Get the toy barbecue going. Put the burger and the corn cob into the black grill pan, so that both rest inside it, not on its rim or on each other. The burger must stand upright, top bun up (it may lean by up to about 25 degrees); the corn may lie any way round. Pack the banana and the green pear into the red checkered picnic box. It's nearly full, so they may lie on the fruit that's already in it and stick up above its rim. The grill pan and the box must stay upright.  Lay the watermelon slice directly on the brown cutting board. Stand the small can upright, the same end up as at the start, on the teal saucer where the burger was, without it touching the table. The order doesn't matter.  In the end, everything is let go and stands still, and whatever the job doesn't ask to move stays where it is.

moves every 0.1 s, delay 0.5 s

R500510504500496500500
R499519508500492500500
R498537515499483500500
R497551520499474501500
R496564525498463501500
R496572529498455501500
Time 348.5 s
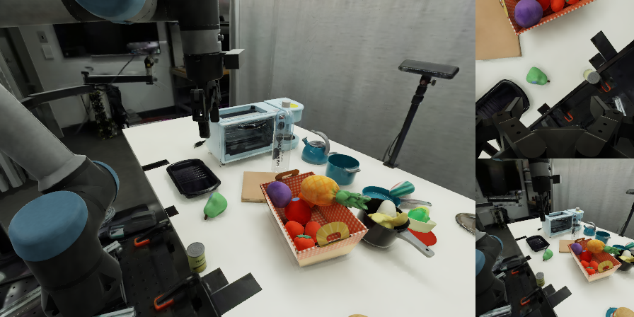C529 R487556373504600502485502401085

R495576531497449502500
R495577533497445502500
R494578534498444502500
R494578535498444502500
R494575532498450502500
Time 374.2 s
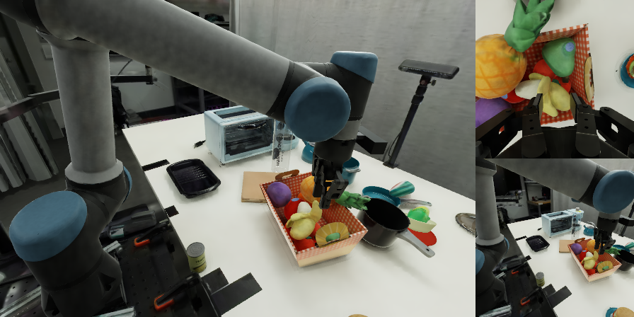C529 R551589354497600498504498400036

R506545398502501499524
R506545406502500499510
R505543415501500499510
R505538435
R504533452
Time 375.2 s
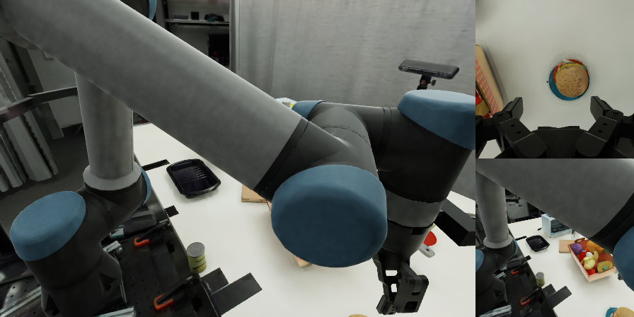C529 R557601305500600499503499400085

R498503500
R499503501
R499502501
hold
hold
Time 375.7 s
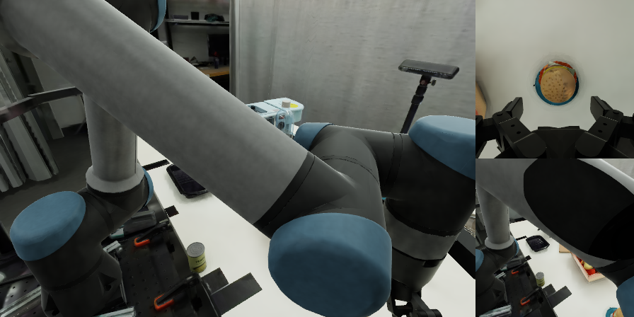C529 R557604300500600499503499400085

hold
hold
hold
R501511498
R502523496
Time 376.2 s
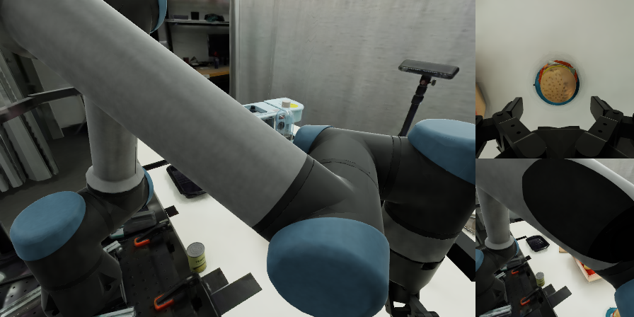C529 R557605300500600500503500400085

R502538496
R501550496
R501549497
R500544498
R500537499
R500531499
R500521499
R500514499
R500507499501500500460
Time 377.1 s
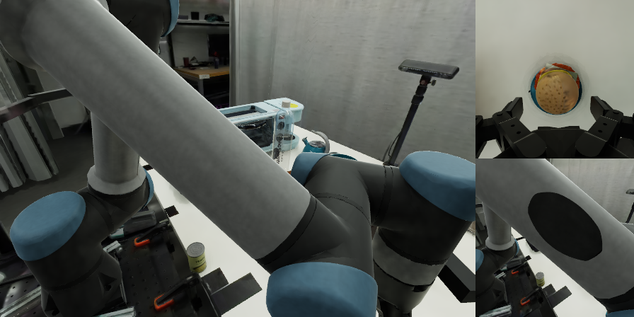C529 R557617300500600500503500400085

R500502499501500500460
R499499499500500500460
R499498499
R499498499500500500460
R499497499500500500460
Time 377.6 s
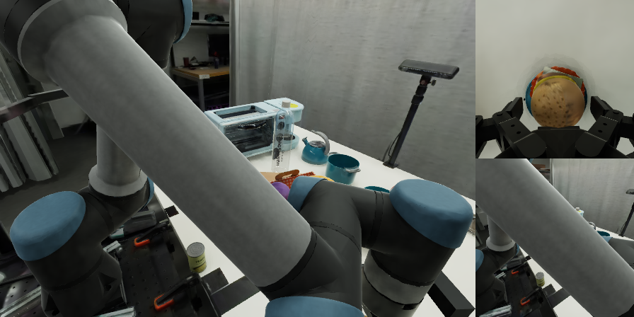C529 R557624299500600500503500400085

R499498500500500500460
R499498500500500500460
R499498500500500500460
R500498500
R500498500
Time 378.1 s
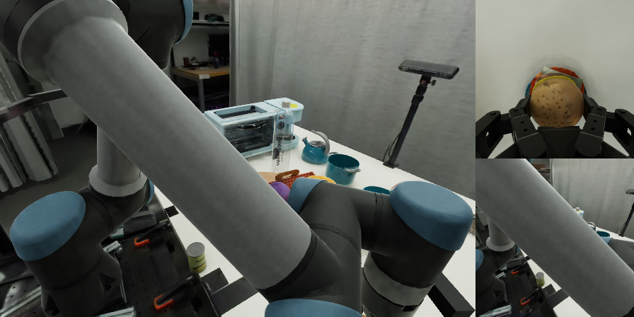C529 R557624299500600500503500400059

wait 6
R501489499
R501478499
R497459502
R493443506
R478434520
R464430534500499500490
R449437550500498500490
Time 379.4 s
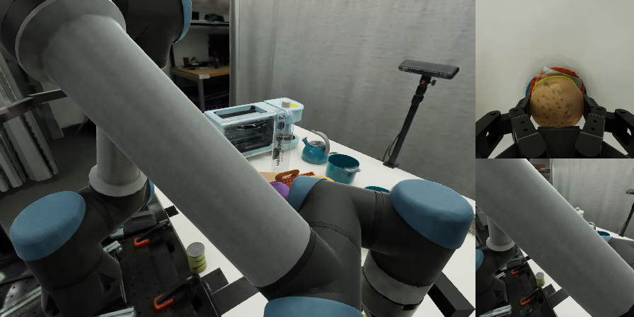C529 R557622299500600500503500400059

R437446562
R429459571500497501490
R425469577500496501490
R423478580500496501490
R422484583500496500490
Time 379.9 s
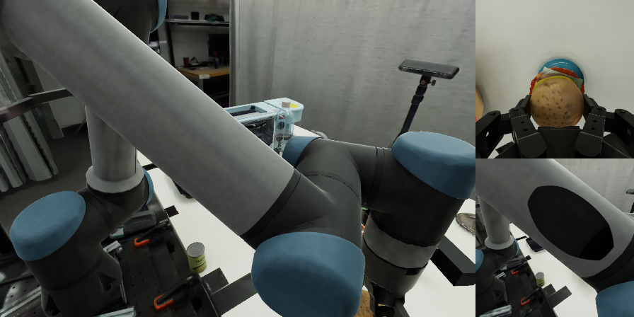C529 R552604304500600500504500400059

R423490585500496500490
R423493586500496500490
R425498587500496501490
R426501588500496501490
R427504590500496501490
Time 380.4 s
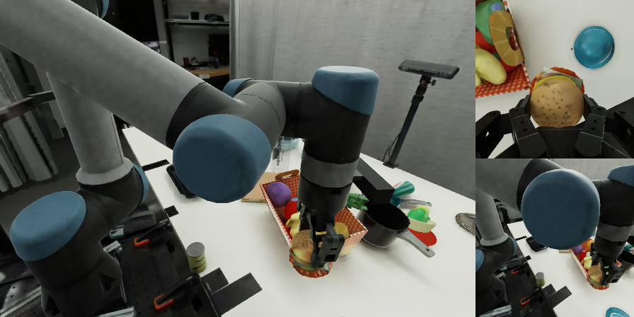C529 R529592330500600500508500400059

R428507591500496501490
R430510591500496500490
R431513592500496500490
R433517592500496500490
R435520593500496500490
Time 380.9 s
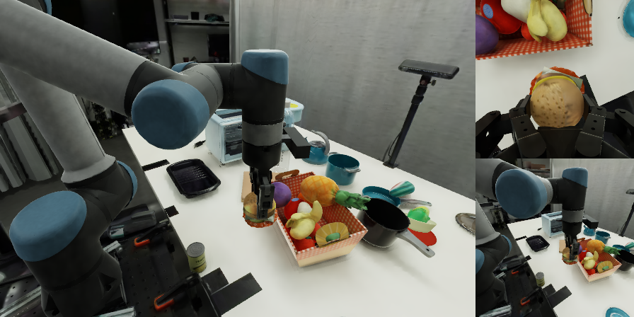C529 R510591354500600500511500401059

R437523594500496500490
R438527594500496501490
R441531592500497501490
R443534591500497501490
R450534582
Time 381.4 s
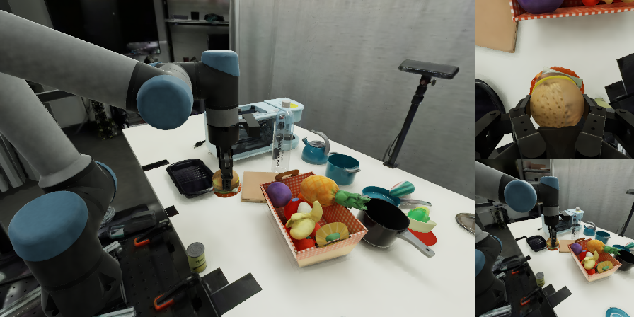C529 R489594385501600500516500401059

R457534573
R467531557
R475527543
R484520528
R490513516
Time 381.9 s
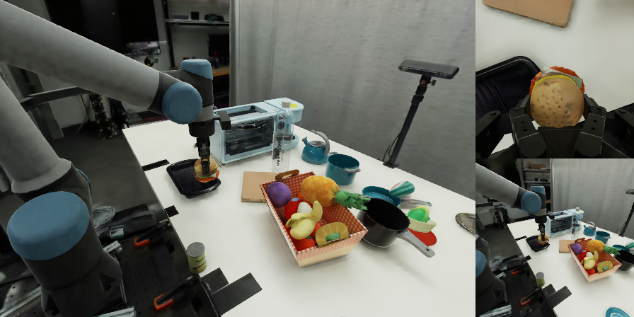C529 R474602410500600500519500402059

R495508509
R498505504
R499503503
R499502502
R499501501
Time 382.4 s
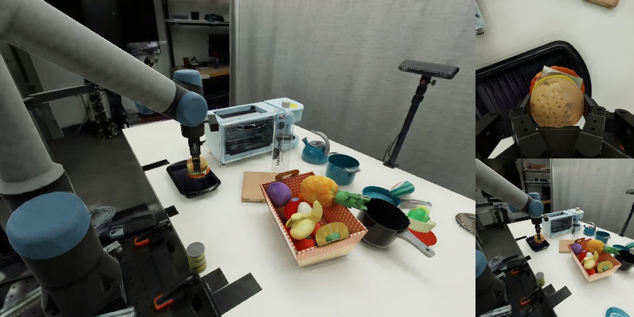C529 R466610425500600501520501402059

R500501501
hold
hold
hold
hold
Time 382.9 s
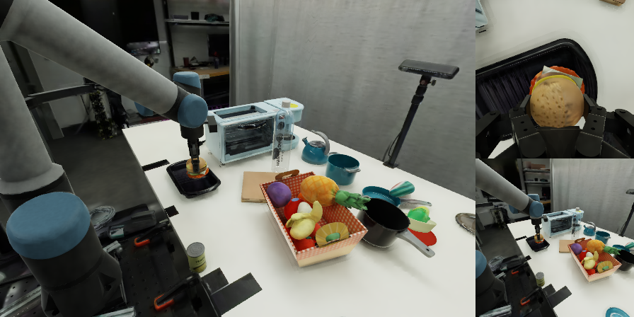C529 R465611426500600500520501402059

hold
R500510500
R500521501
R499530501
R499537500
R498535499
R498532499
R498523498
R498515498
R498509498499499500524
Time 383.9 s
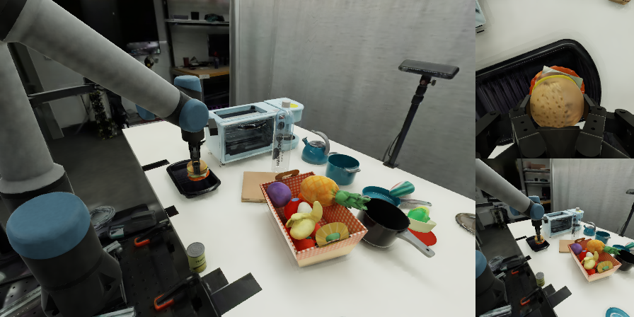C529 R466616426500600501520501402059

R498505498499499500524
R498503499499499500524
R499502499499500500524
R499501499500500500523
R500500499500500500509
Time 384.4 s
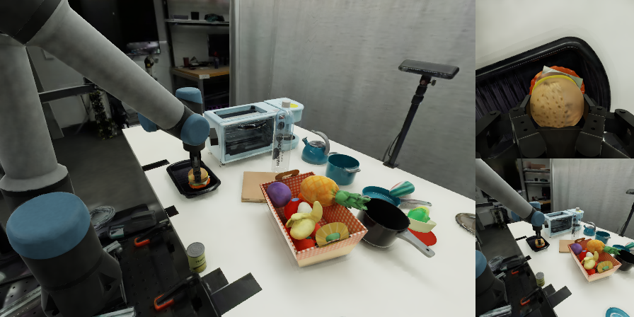C529 R466623426500600501520501402059

hold
hold
hold
hold
hold
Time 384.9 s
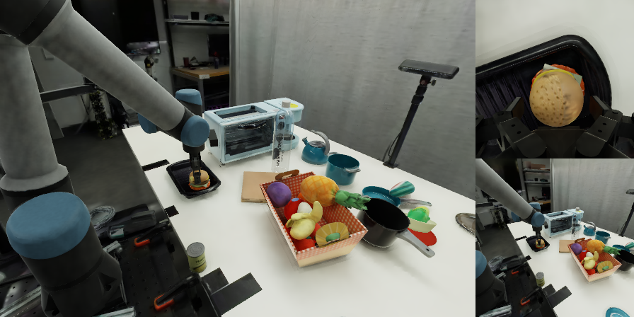C529 R465624426500600500520500402083

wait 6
R500490500
R500480500
R500463499
R500449499500500501500
R503442485499499503500
R505439472499499504500
R511449448498499506487
R517460428498498508487
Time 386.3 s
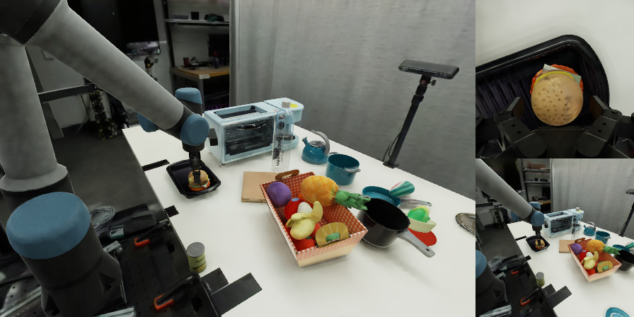C529 R465621426500600500520500402083

R522476413497498510487
R526489403497498512490
R527499398496497513495
R529505396496497514500
R529507395497497515500
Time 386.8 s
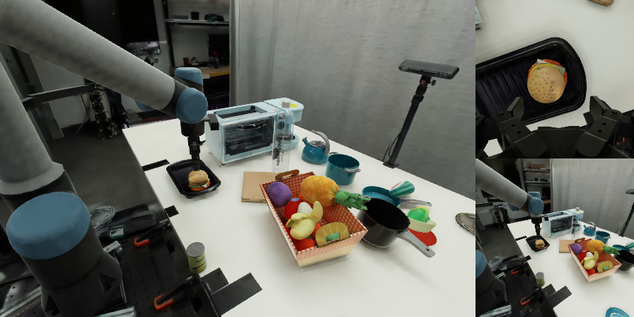C529 R467604417496600499521500402083

R529508394497497515500
R527506395497497514500
R525505396497498513500
R519504406498498511500
R514504415498499509500
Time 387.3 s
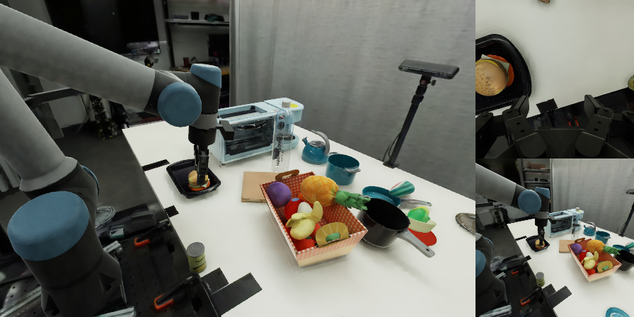C529 R475602388483598495524499403070

R507507434499499507500
R502509450499499505500
R500509468499499503500
R499507481
R499505490
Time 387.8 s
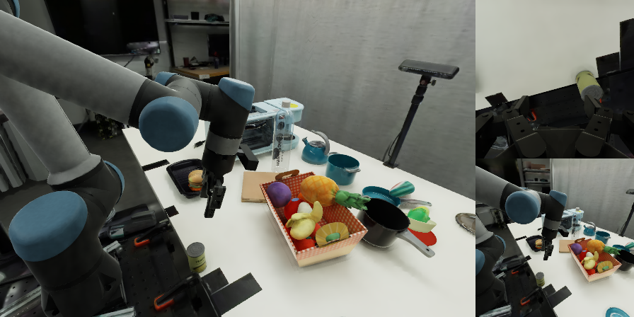C529 R483603357471595492526500404070

R499503495
R499503498
R499502499
hold
hold
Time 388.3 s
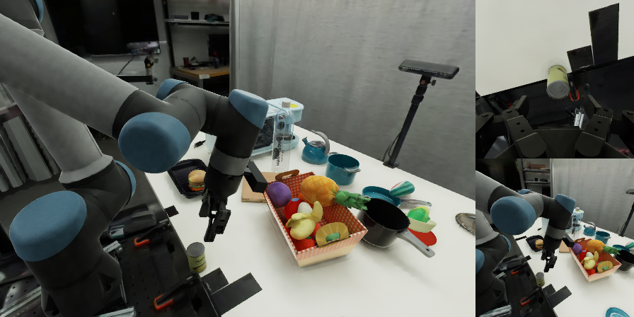C529 R483605345468594491527500404070

hold
hold
hold
R498511500
R494522499
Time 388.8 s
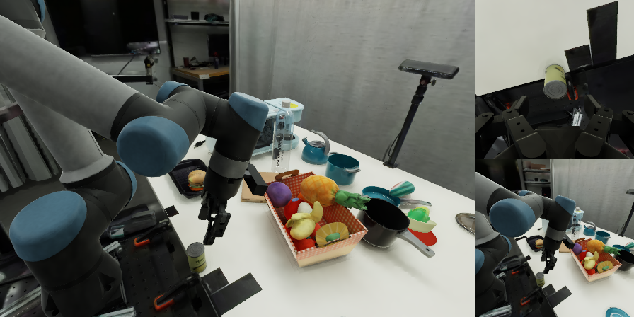C529 R483606345467594490527500404070

R489536497
R485546496
R485545495
R486541496
R488534496
R490528497
R493519497
R496512498
R498506499500500500460
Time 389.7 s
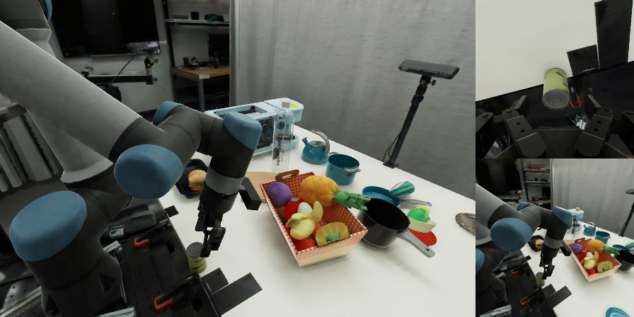C529 R480617344467594490527500404070

R499501499500500500460
R500499499500500500460
R500498499
R500498499500500500460
R500498500500500500460
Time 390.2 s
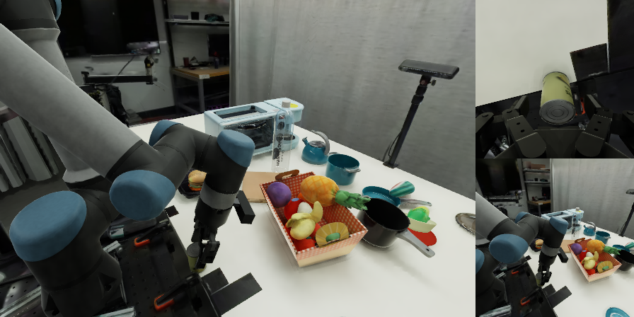C529 R477624343467594490527500404070

R500498500500500500460
R500498500500500500460
R501498500500500500460
hold
hold
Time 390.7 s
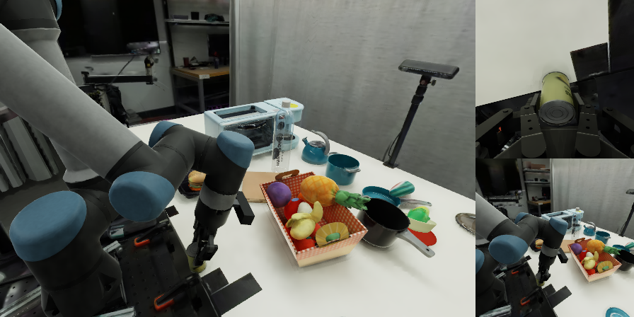C529 R477624343467594491527500404040

hold
hold
hold
hold
R500490500
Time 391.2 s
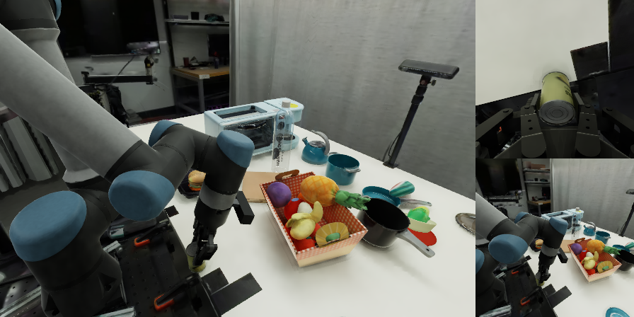C529 R477623343467594491527500404040

R500480500
R504465498
R508453496
R526450487
R544451478
R563461467
R578471459
R587482452
R592491448
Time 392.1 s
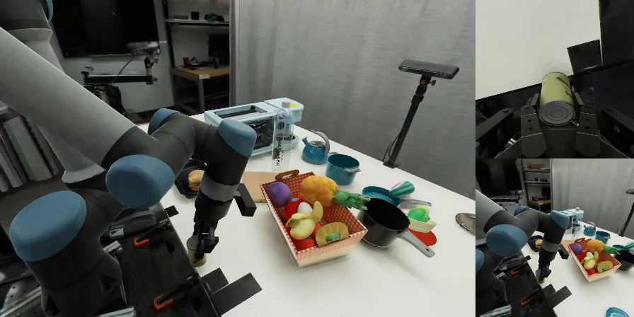C529 R479615342467594491527500404040

R594498445
R595502444
R595505443
R595507443
R594509445
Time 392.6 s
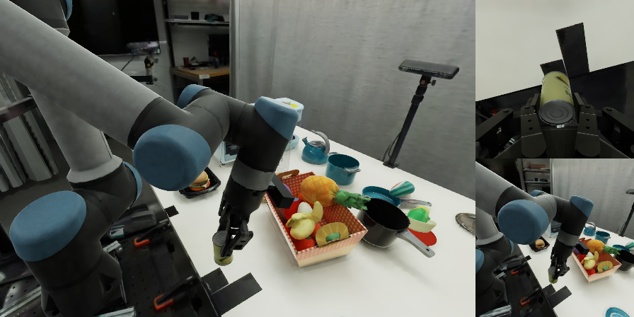C529 R500604331467594491527500404040

R593510446
R583512453
R575514459
R557516469
R542518478
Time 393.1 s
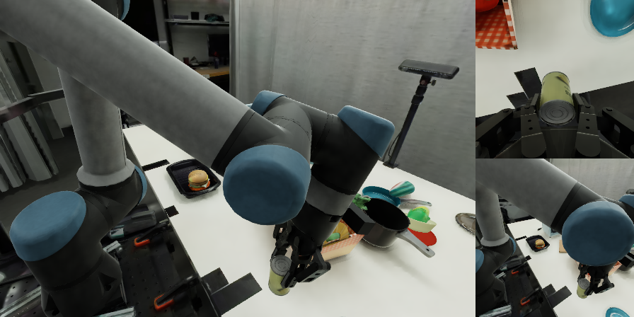C529 R528605314467594490527500404040

R526515486
R515511492
R507507495
R503505497
R501503498
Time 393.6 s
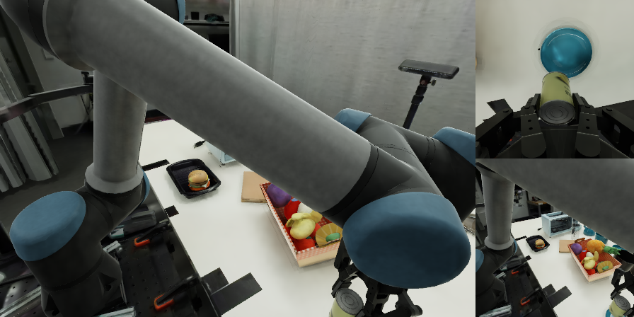C529 R551608301467594490527500404040

R501503498
R501502499
hold
hold
hold
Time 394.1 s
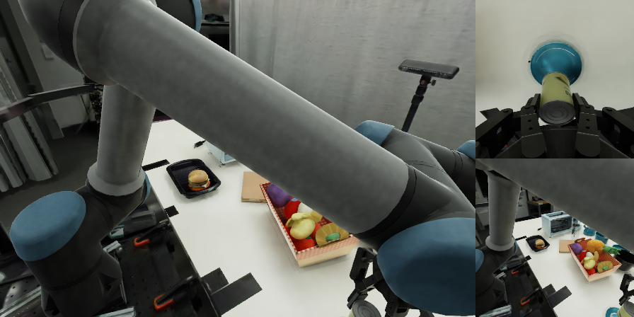C529 R554610300467594491527500404040

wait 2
R499509500
R499519501
R499527501
R499532501
R499531501
R499528501
R498520501
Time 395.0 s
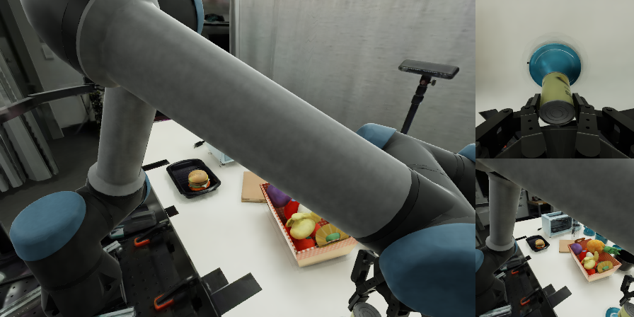C529 R555611299467594491527500404040

R498514501
R498508501500500500526
R498505501500500500526
R498503501500500500526
R498502501500500500526
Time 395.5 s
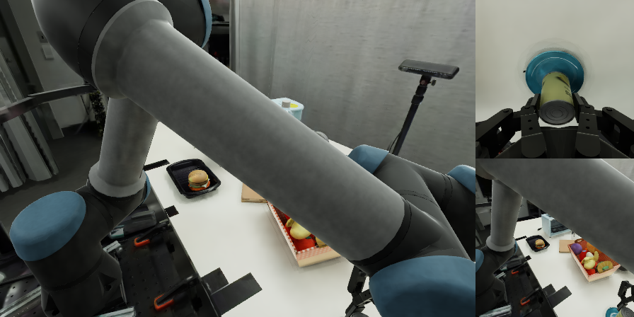C529 R555620299467594490527500404040

R498502501501500501526
R499501501501500501511
hold
hold
hold
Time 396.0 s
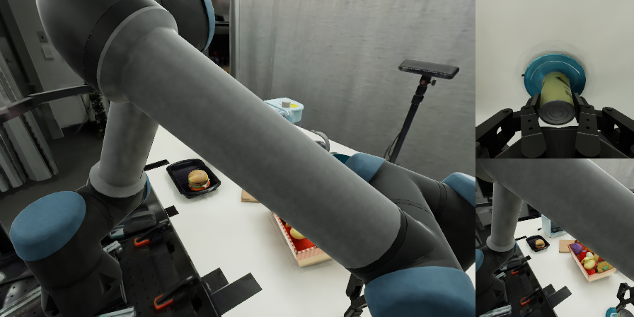C529 R555622299468594490527500404060

hold
hold
hold
hold
hold
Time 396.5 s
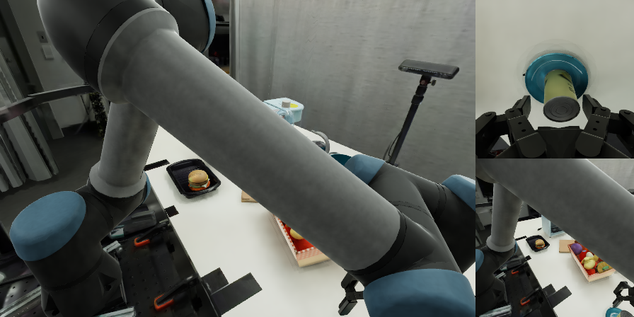C529 R554622299467594491527501404066

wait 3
R503489501
R507478502
R515460506500500499500
R522445510501499498500
R538440528504498496500
R551440544507497494500
R563453563511496491500
R571467577513495489500
R575482587516494487500
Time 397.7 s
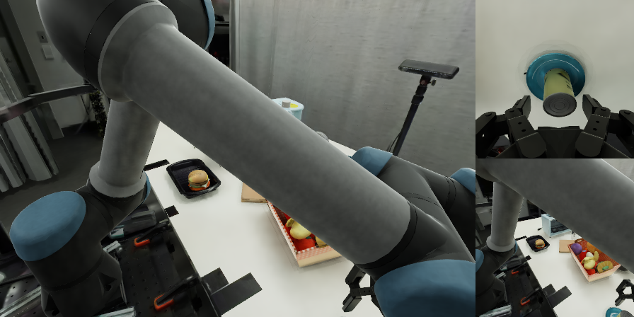C529 R557616300467594491527501404066

R577493593517493486500
R577501596518492485500
R577505598519491484500
R576508599519491483500
R576509600519491482500
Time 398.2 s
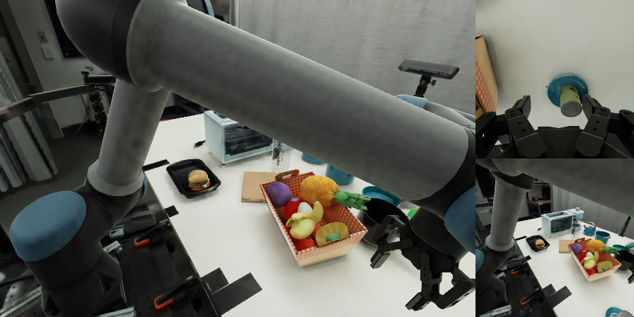C529 R574602315475597499531507405066

R575509600518491481500
R575508601518491481500
R575507601517491481500
R574505601517492482500
R573505601515492483500
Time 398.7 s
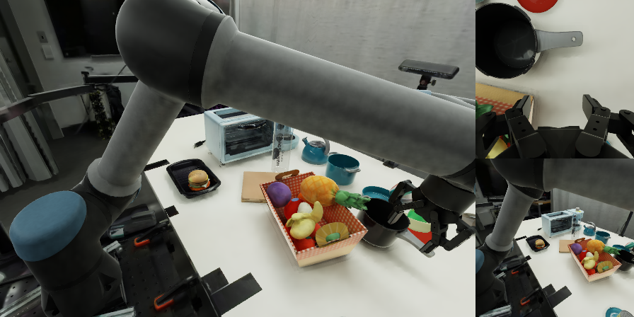C529 R598603343491598516541519411066

R572504600514493484500
R564506592511494486500
R557508584510495488500
R543511567507497491500
R532513552505498494500
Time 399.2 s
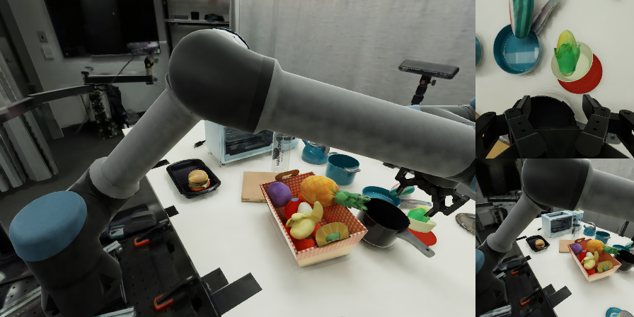C529 R622605372508594533553524419066

R520511534503498496500
R511508521
R506505512
R502503507
R501502504
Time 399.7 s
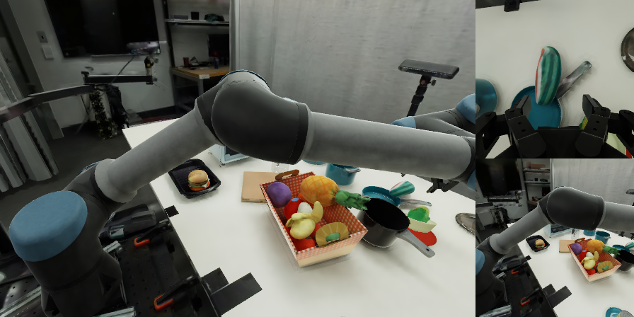C529 R640607396518588543560525424066

R500501503
R500501503
hold
hold
hold
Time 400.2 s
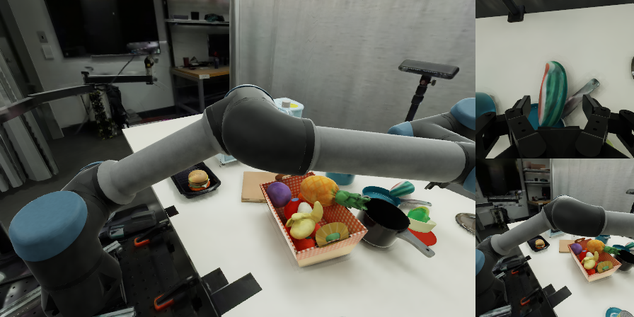C529 R643609401519587545561525425066

hold
hold
hold
R502510504500502500505
R504520510500502500505
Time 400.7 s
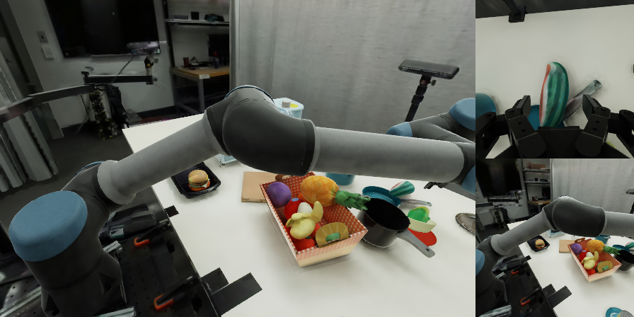C529 R643610402519587545562525425066

R507533516500502500505
R509543522500502501505
R509542521
R508539519
R506532516
R505527513
R504519509
R503512506
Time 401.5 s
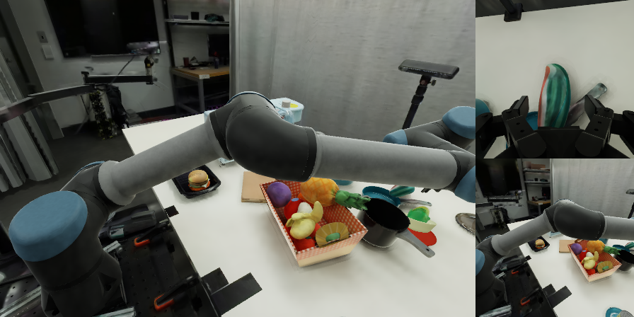C529 R645618406520587545560525424071

R502506503500500500460
R501501502500500500460
R500499501500500500460
hold
R499499500500500500460
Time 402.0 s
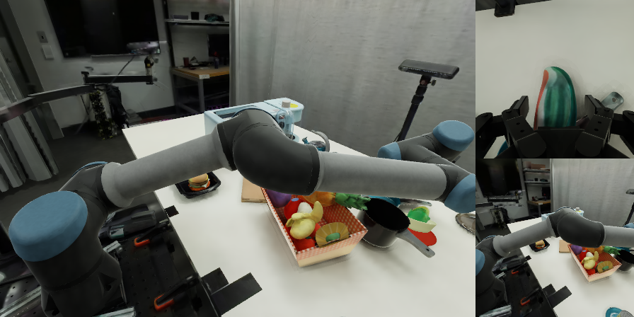C529 R646626410520587545560526424071

R499499500500500500460
R499499500500500500463
R500498500500500500463
R500498500500500500463
R500497500
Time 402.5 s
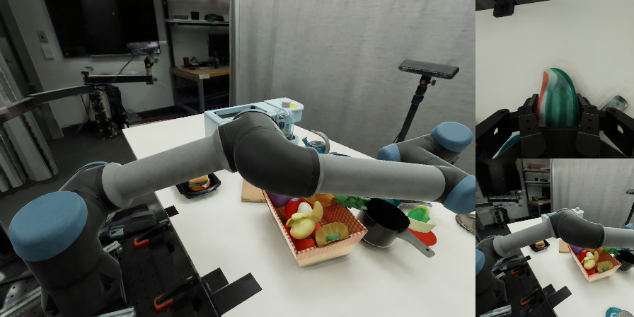C529 R647626410520587545560525424037

R500497500
R500498500
hold
hold
hold
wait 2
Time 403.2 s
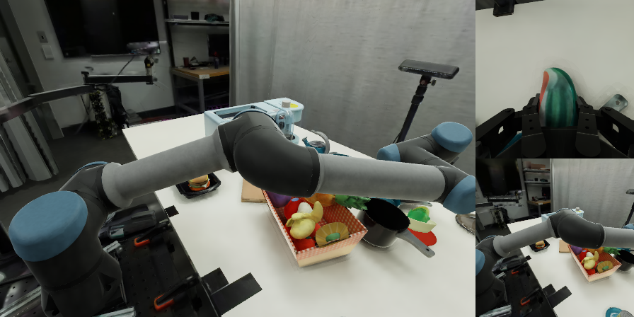C529 R646626410520587545560526424037

R500489500
R500478500
R499460500
R497444501499502499490
R483436505499505499490
R468432508499508499490
R449439511498511499490
R434448513498513499490
R418459512498516498490
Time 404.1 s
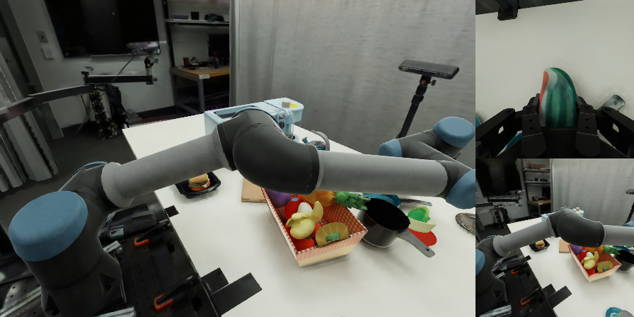C529 R646618410520587544559525424037

R407468511498519498490
R397477509499522497490
R391483507499524496490
R387489505499525496490
R385493503500526495490
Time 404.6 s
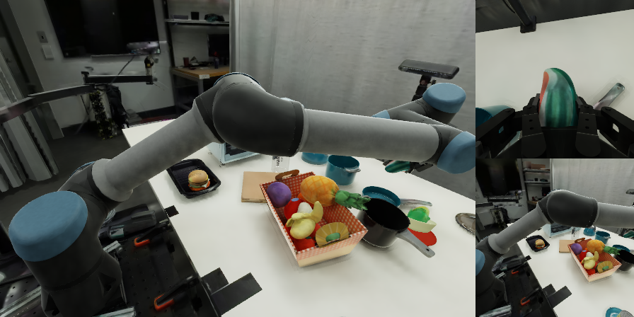C529 R631600414526588540550523417036

R384497503501526495490
R384500503501526494490
R384505506502525494490
R385509508503524493490
R389518512503522493490
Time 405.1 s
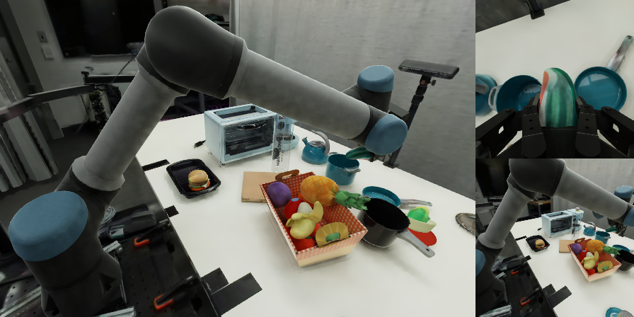C529 R603595417536587532532521408036

R393526515503520494490
R410536516503517494490
R427544515503514495490
R450543511502510496490
R468540508501507497490
